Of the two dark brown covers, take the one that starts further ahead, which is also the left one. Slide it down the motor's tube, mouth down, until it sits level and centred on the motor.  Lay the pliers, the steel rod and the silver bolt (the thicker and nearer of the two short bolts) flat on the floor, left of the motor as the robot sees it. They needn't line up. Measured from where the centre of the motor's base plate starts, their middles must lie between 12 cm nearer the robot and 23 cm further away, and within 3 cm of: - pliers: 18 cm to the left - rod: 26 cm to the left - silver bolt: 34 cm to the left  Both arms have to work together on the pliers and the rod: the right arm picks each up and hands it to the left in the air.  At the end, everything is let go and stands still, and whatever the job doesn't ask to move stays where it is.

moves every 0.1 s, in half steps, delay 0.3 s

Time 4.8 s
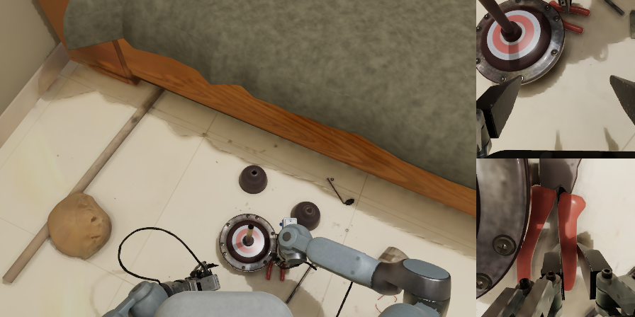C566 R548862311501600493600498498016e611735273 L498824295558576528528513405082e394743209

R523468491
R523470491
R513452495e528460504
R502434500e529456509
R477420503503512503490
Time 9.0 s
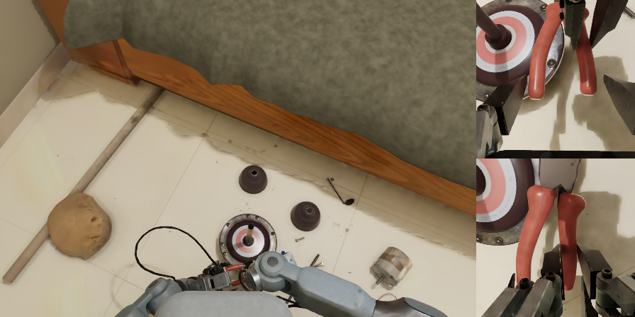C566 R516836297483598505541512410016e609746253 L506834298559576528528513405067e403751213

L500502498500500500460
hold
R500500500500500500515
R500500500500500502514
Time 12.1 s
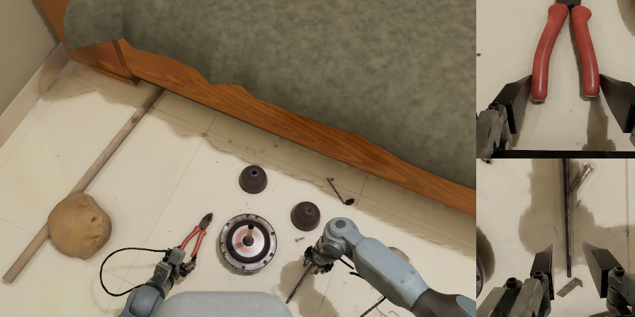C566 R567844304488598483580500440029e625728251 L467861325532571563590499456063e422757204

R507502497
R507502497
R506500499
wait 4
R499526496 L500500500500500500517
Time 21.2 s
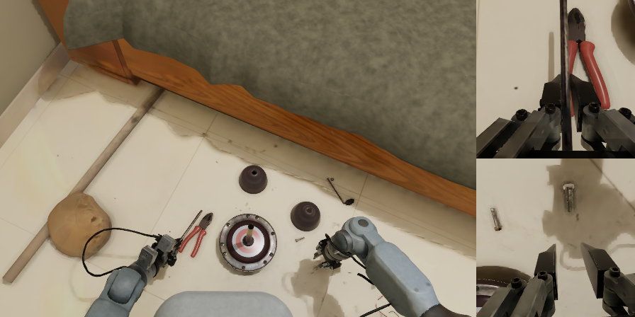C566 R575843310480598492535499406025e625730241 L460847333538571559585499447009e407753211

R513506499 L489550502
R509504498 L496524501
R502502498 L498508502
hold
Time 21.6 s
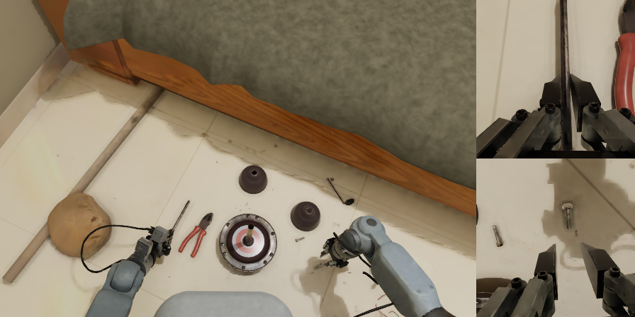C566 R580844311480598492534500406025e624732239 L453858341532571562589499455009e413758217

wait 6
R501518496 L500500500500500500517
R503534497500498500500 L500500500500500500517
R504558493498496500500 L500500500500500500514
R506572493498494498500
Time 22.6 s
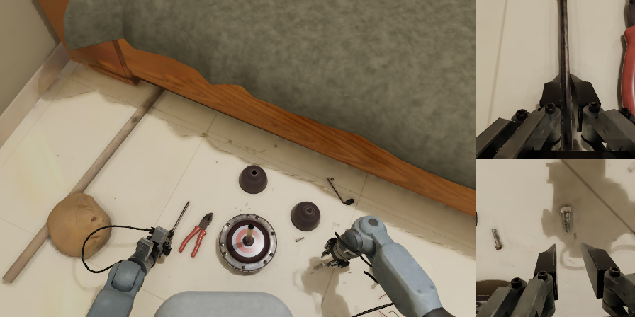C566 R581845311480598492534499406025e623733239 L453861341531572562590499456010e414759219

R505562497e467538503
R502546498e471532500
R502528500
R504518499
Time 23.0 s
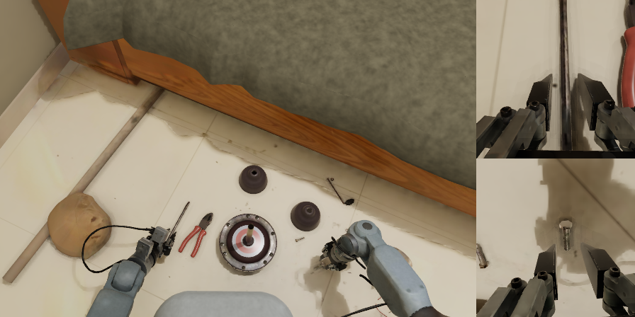C566 R582856310481598491538499407025e619737240 L453861341532572562590499455024e414759219

R502508502500500500488
R498504502500500500488
R499500504502500500478
R500500502502500500484
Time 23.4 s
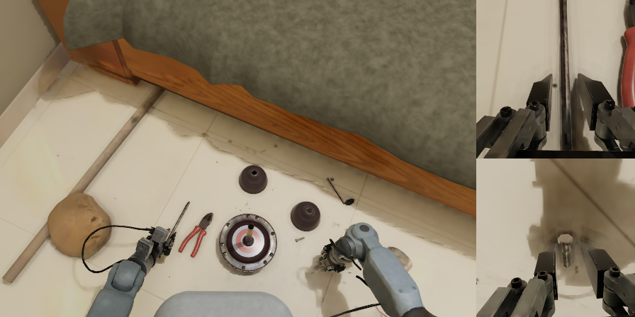C566 R582861310481598491537498407025e616741240 L453861341532572562590499455024e414759219

R500500500500500500494
R502500500500500500494
R502500500500500500494
hold
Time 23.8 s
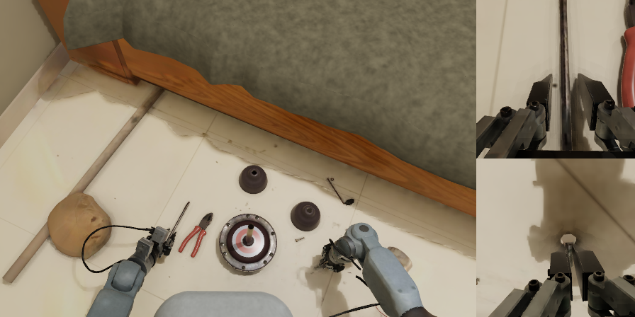C566 R582862310481598491537499407007e616741240 L453861341532572562590499455024e414759219

R498476500 L497480495
R494452499 L496458491
R453434498 L514428472500510500500
R413428493502498500494 L537412453502518500500
R378440487502494502494 L567420437502526498500
R369458483502494502494 L588438426500532498500
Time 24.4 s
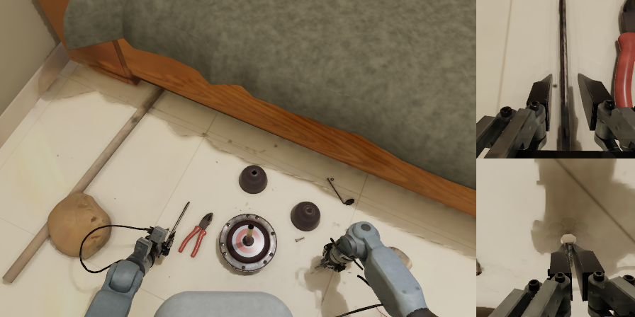C566 R581856310482598491536498407007e617740239 L453855339532572561589499454024e411757216

R359466481501494504494 L596452419500534500500
R362466483 L598458418500536500500
R362466485502496502494 L601460416500536498500
R362466483 L596460419500534498500
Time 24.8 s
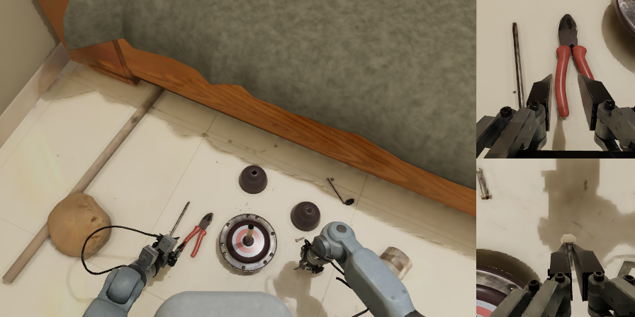C566 R558846307482598491538498408007e614742239 L466841327543572555579500439024e404750209

R374468486502494502494 L596460417498536500500
R386470489e459524546 L596458417500536500500
R426480494e480508545 L587460433502530498500
R456486496 L575466441500526498500
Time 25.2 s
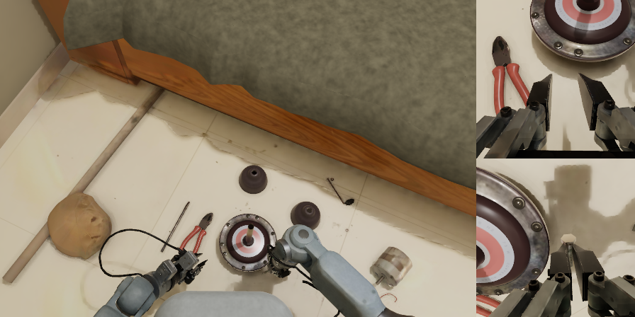C566 R535841303482598490539498408007e606750242 L483834313554572545564500423024e399746207

R476492499 L545480465500518500500
R478492499e500494529 L524488483500510500500
R487496501e509488531 L512494490
R499498504 L513492489500504500500
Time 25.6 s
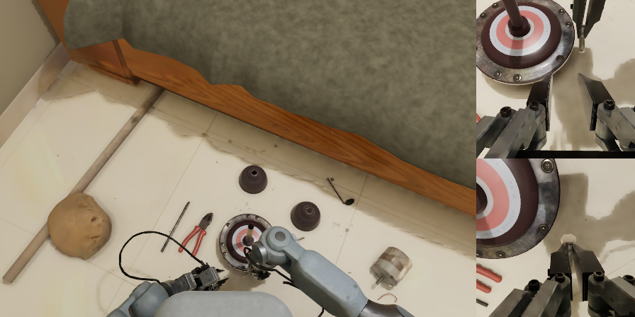C566 R518837301481598490541499409007e600753249 L501827298562572531544500410024e396745210

L508494492
L505498497
hold
hold
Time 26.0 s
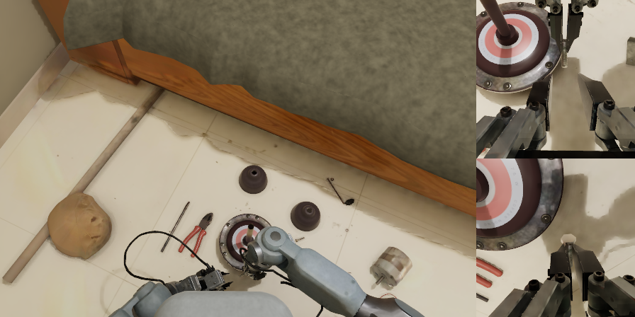C566 R516836301481598490541499409007e601752252 L504826295563572529541500409024e396746211

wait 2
L509510504
L519522508
L532536513
L539546517
L533538516
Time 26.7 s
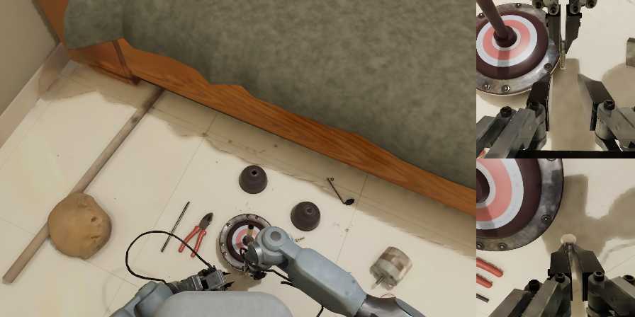C566 R516836301481598490541499409007e601752253 L505826295563572528540500408024e397746211

L522528511
L511514507500502500489
L503504503500502500489
L502500502500500500478
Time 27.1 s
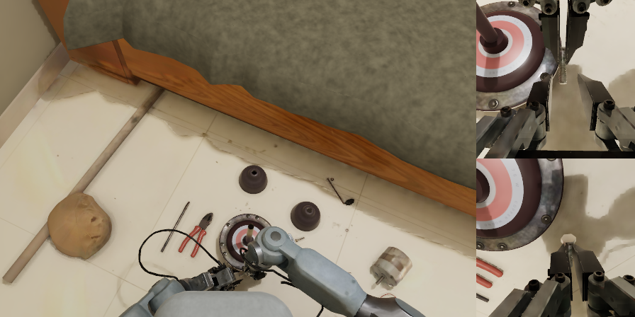C566 R516836301481598491541499409007e601752253 L511834298564572528540500408024e404752215

L500502500500500500484
L500500498500500500493
L500500498500500500494
L500500498500500500494
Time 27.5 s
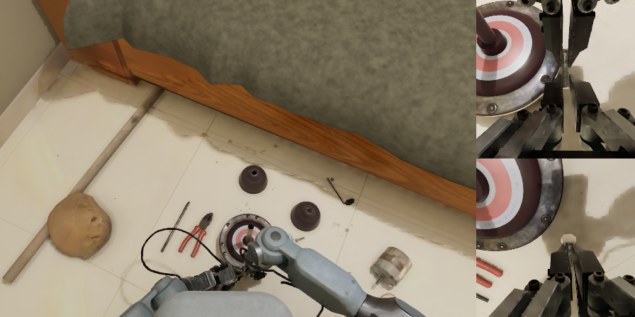C566 R516836301481598490541499409007e601752253 L513835299564572528540500408007e405754216

hold
R500500500500500500518
R500500500500500500518
R500500500500500500514
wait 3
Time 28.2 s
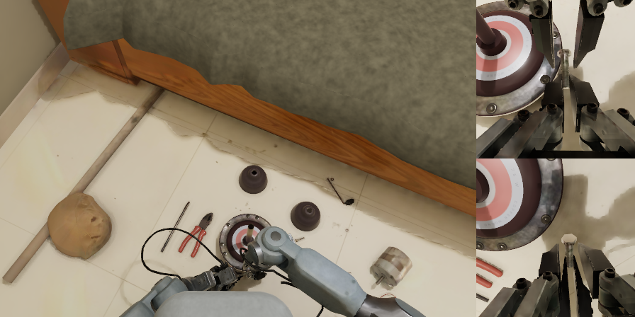C566 R516836301481598490541499409021e601752253 L513835299564572528539500408007e405754216

hold
R506480501
R509460504
R534456530511486496500 L493502505500498500494
R558462550522472493500e554448533 L484504509500496500494
R575486560527464490500e561440530 L477504513500494500494
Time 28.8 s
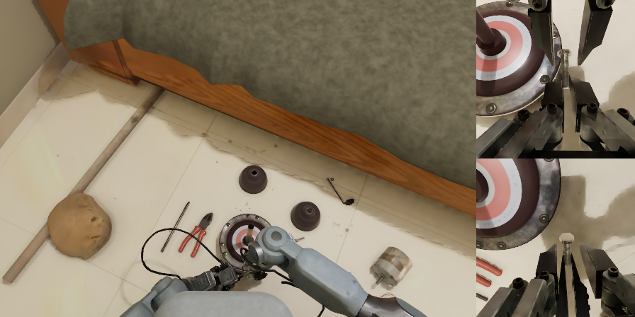C566 R517834301481598490541499409023e603750253 L513835299564572528539500408007e405754216

R576504562529460488500 L473506512500494500494
R579512561529460488500 L445512527500486500494
R577512558529460490500 L415518540500480502494
R568514562529460490500 L388524551500474502494
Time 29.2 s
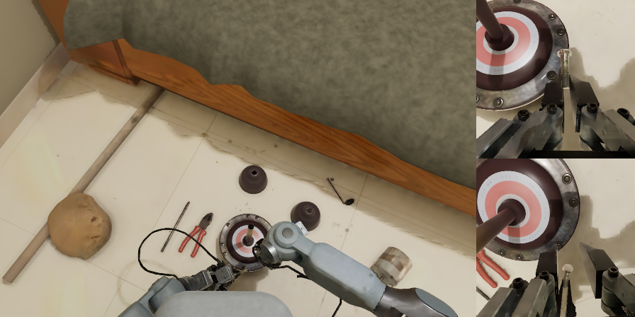C566 R529828312487599503560510420023e612742257 L510835301563572530542500409007e404753215

R560516563529462488500 L381522557498470500494
R545516565529462488500 L372526557498470502494
R533518565527460488500 L372524559500470502494
R519518570527462488540 L372524559500470502494
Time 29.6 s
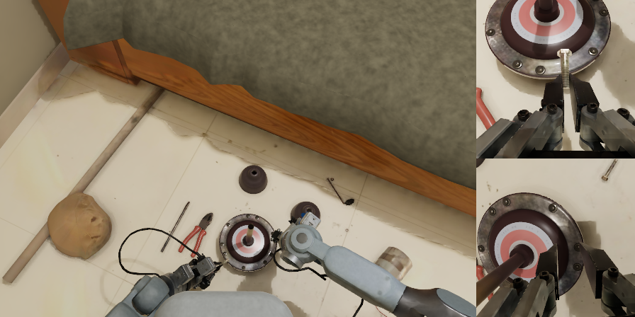C566 R543830327490597523581521446023e620733256 L494838309559571539555500417007e401750212

R512518572529462488540 L372524557500470502494
R498518573529462488540e488512510 L372524559500470502494
R490520574527462488540e483518513 L372524557500470502494
R477522575527462490536 L373526562500470502494e514514509
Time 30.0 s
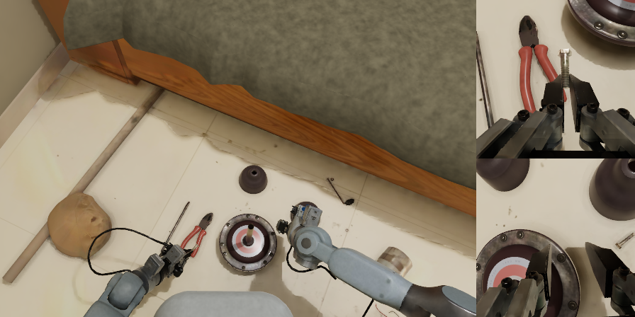C566 R548832342489590542595523477044e622730257 L469842321549571550572499431007e400748209

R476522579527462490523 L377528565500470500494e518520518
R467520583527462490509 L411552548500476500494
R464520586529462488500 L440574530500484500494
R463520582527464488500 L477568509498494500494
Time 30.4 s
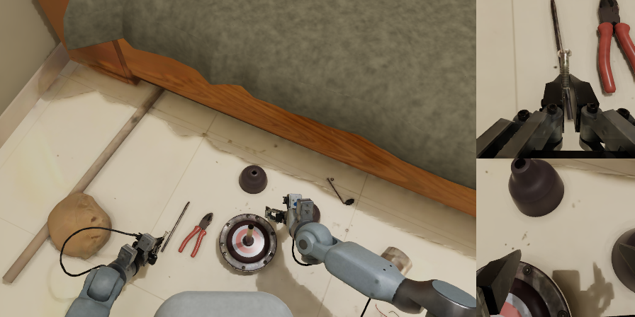C566 R543835359480580557598516511095e618733261 L444847333537572559585499447007e401749211

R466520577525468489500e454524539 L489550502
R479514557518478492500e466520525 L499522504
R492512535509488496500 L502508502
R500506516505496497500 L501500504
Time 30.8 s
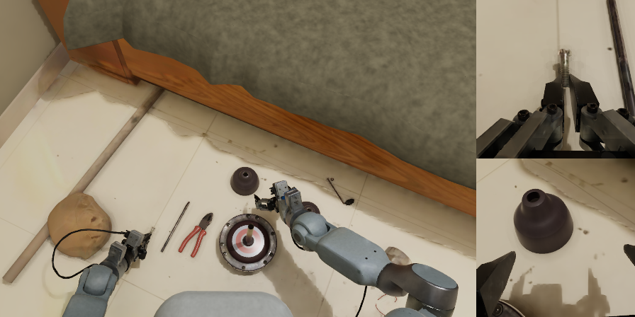C566 R535837374470570565593505538101e612735270 L434858338531572562589500455007e405754216

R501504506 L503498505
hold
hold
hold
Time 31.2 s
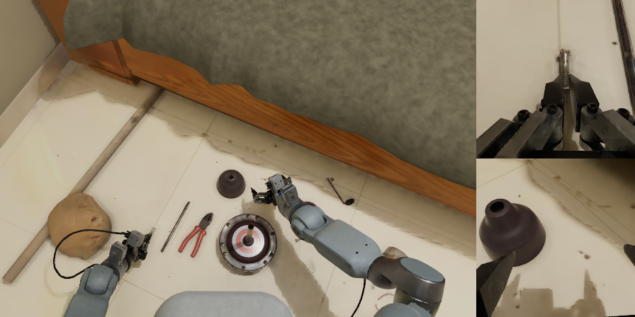C566 R531838382465565567588498548101e607738274 L433861338531572562589500455007e406755217

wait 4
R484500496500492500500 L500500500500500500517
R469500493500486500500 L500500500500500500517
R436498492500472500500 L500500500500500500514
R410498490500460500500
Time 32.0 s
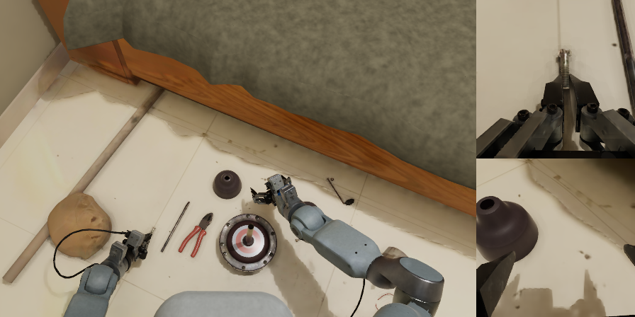C566 R531839382465565567588498548101e607738274 L434861338531572562589500455007e406755218

R401516504500460500500
R402536517500466500500
R427560533500482498500e399536541
R455574547e385542530
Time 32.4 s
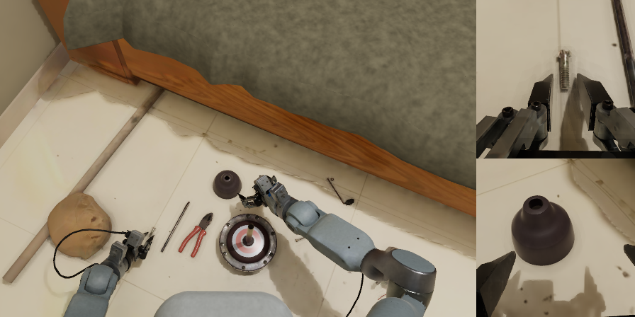C566 R515840379450565557574498567101e601739279 L434861338531572562589500455023e406755218

R481562537
R495544523
R507524514
R503508507
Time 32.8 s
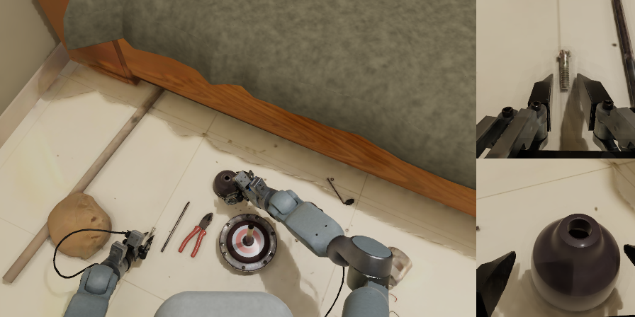C566 R499849384442564550564498577101e584744288 L434861338531572562589500455023e406755218

R505500505500502500460
R500498502500500502460
R500498502500500502460
R500498502500502500460
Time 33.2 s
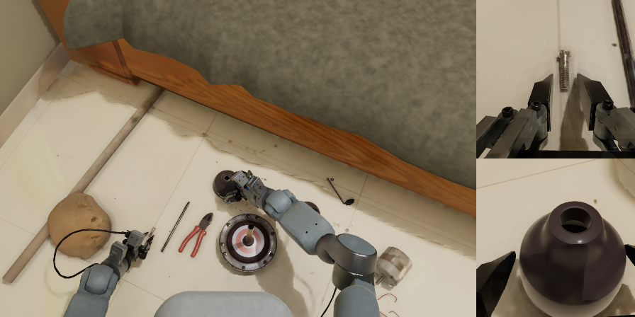C566 R498855387444565551565497576096e576746289 L434861338531572562589500455023e406755218

R500498502500502500460
hold
hold
hold
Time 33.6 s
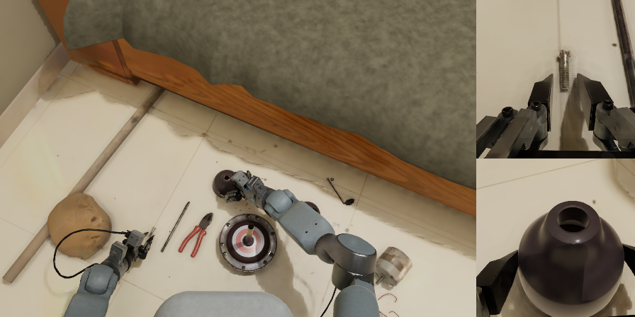C566 R498855387444565551566497575092e576746289 L434861338531572562589500455023e406755217

R502476500 L499478496
R502454498 L495456493
R499412494 L483424476
R495380487 L476404462
R497366469 L473400449
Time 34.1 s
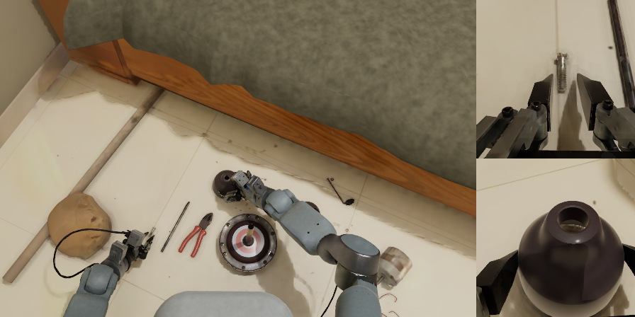C566 R499853387444566551566498575092e579745289 L434858338532572562589499455023e405753215

R496366452 L472404442
R501374439e588468448 L478432452
R503376433e578470444 L485456468
R508382428 L491478484
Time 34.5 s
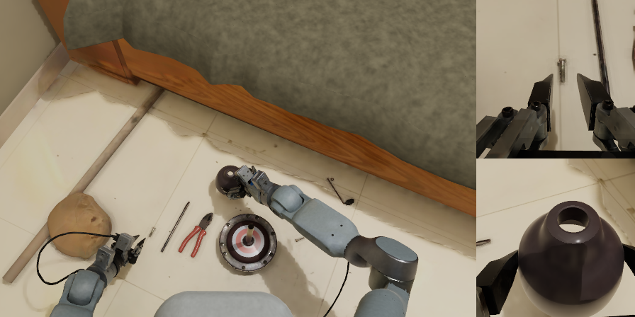C566 R502832382445566551567497574092e597738284 L429840330532572562589499455023e398744205

R510384426 L495494493
R511384425
R514388421 L499502496
R519410404 L499502496
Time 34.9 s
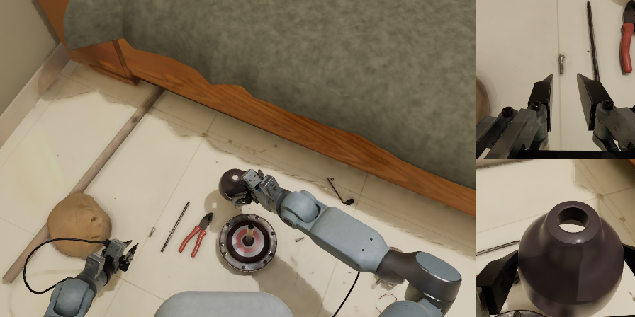C566 R506809369445566551567497575092e614730274 L427832325532572562589500455023e395737197

R525430391 L498500498
R526466385
R525486389
R519502414 L497502497
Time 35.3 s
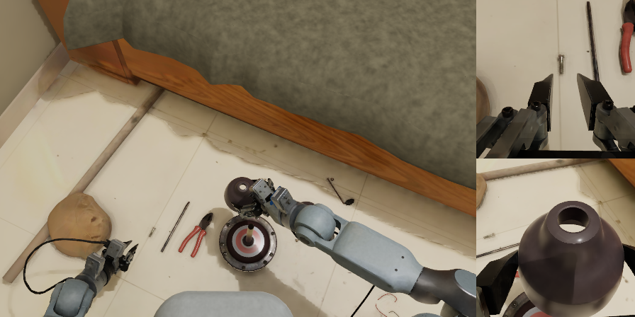C566 R511789352445565552567497575092e626720263 L427832325532572562589500455023e395737197

R511504441 L497502497
R504500474
R500502490
hold
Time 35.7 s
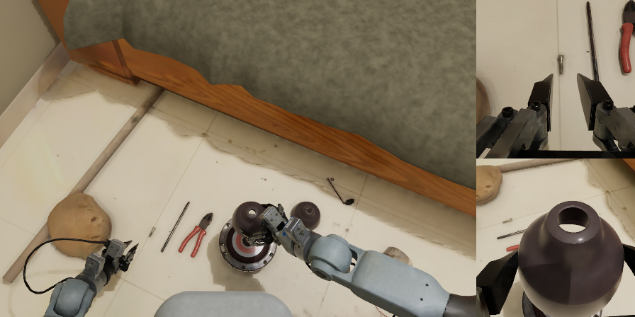C566 R516787334444565551566498575092e634710251 L427832325532572562589500455023e395737197

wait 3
R498520498
R498540500
R502578498
R502600498
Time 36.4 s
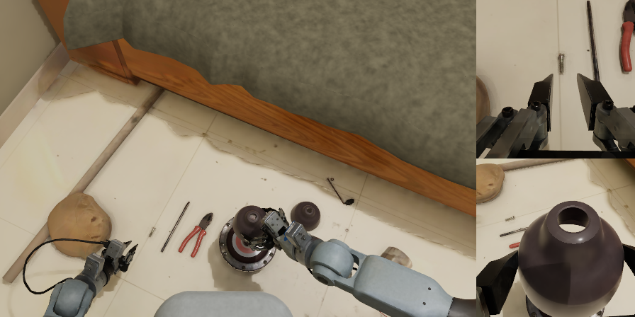C566 R516787332444565551566497575092e634710250 L426832324532572562589500455023e394737197

R505600495
R507584497
R504564501
R504554499e485530495
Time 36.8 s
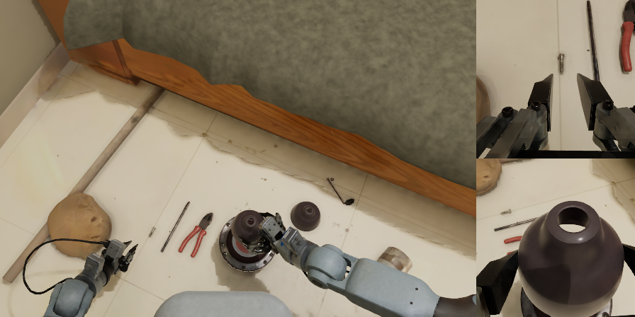C566 R515799332443564552566497575092e632715251 L426832324532572562589500455023e394737197

R502562498e481536492
R504572501
R506580501
R506582501
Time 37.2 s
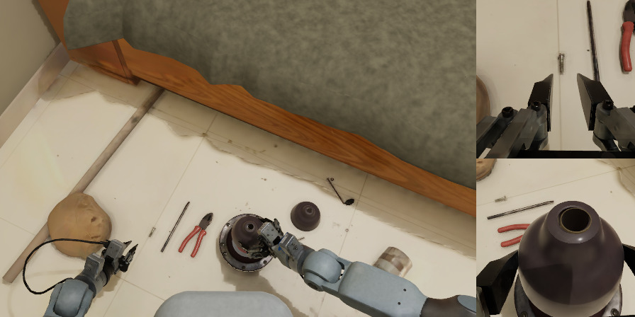C566 R516814331443565551566497575092e628722252 L426832324532572562589500455023e394737197

R506582499
R506578499
R506558499
R505542497e483522492
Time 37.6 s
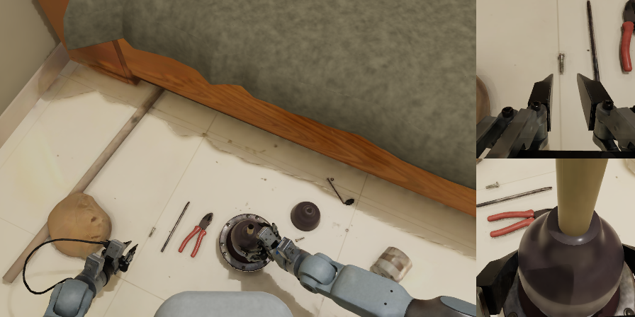C566 R515829332443564552566498575092e623730252 L426832324532572562589500455023e394737197

R502520498e492514492
R502508500
R503500507
R501500504
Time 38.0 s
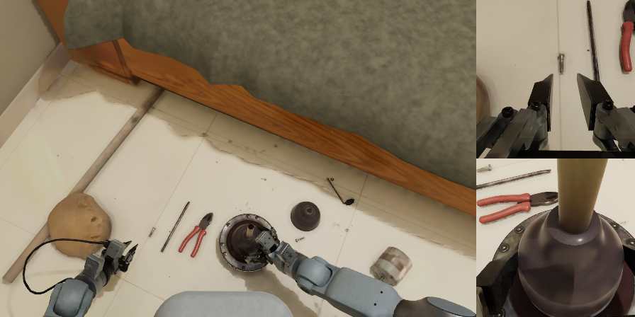C566 R516839331444565551566498575092e619735252 L426832324532572562589500455023e394737197

R501498504
R501498504
R501498504
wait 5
R500500502500498500514
R500500500500498500511
R502500502500500498509
hold
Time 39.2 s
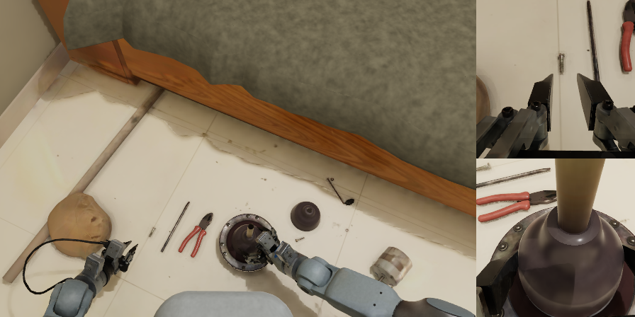C566 R516839331444565551566498575092e619736252 L426832324532572562589500455023e394737197

hold
hold
hold
R506492491
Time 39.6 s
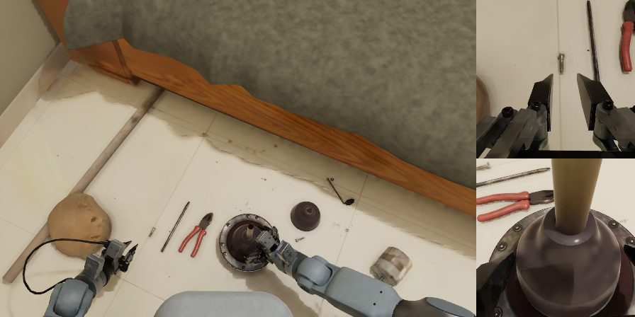C566 R516839332444565551565498576101e620735252 L426832324532572562589500455023e394737197

R513482487
R534458469
R547436453
R548430451
R539432455
R523454468
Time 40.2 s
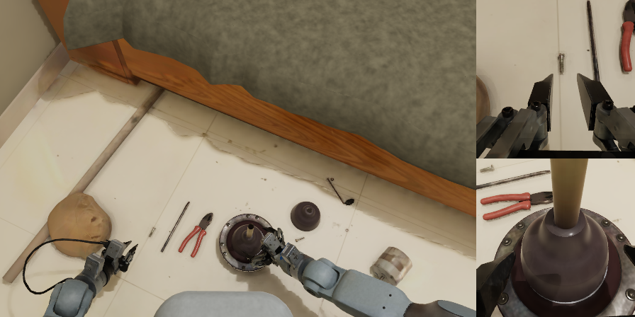C566 R521833328444565551565497576101e624729250 L426832324532572562589500455023e394737197

R512474482
R502488490
R503496497
hold
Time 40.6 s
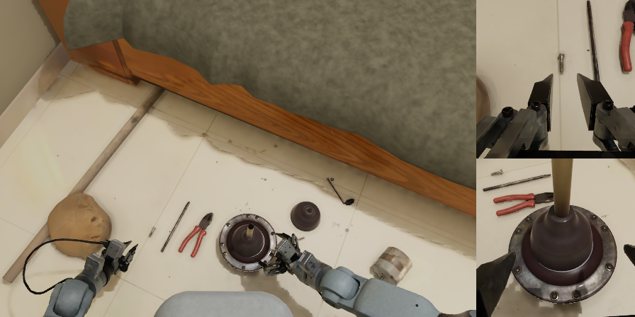C566 R529823321444566551565497576101e632717244 L426832324532572562589500455023e394737197

hold
hold
hold
hold
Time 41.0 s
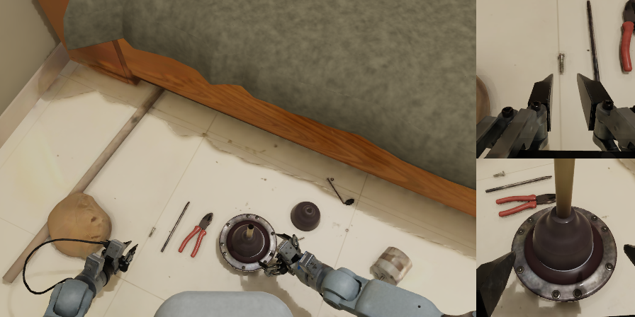C566 R529821321444565551565497576101e633716244 L426832324532572562589500455023e394737197

hold
hold
hold
hold
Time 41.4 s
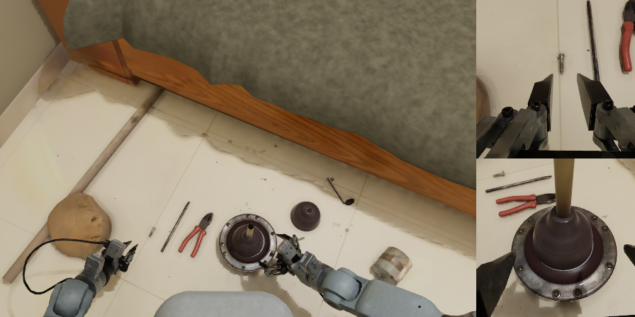C566 R529821320444565551565497576101e633716244 L426832324532572562589500455023e394737197

hold
hold
hold
hold
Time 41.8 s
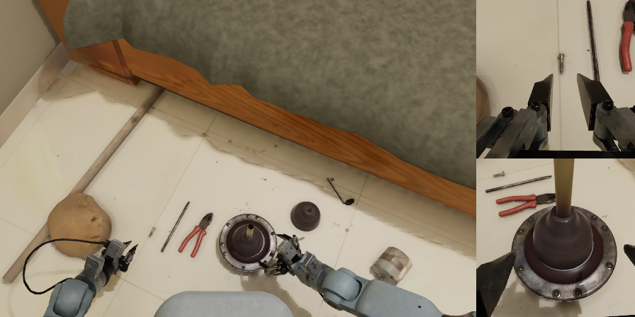C566 R529821320444565551565497576101e633716244 L426832324532572562589500455023e394737197

done
